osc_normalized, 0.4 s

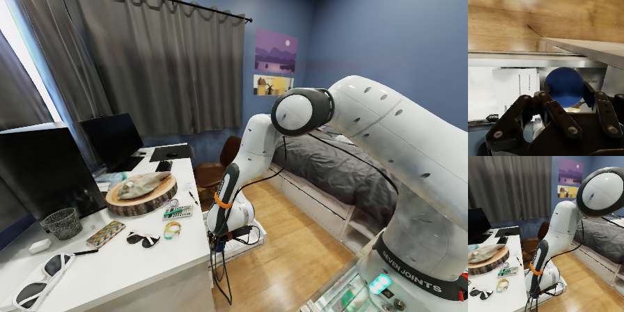R 436 357 -140, 1 21 -98, -1 98 21, 51. Camera 1 476 523, 83 -40 -39, -44 -90 -1

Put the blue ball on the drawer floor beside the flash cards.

[0.000, 0.004, -0.005, 0.000, 0.000, 0.000, 0.76]
